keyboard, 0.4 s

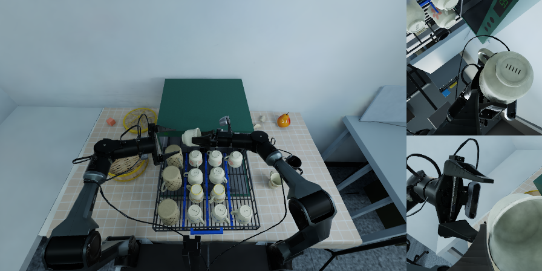R -13 549 426, -98 12 15, 20 62 76, 69. L -100 540 402, 88 27 40, -15 -63 77, 75. Camera 897, 1 78 62, 100 -2 0

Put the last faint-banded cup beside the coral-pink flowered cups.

R> x12
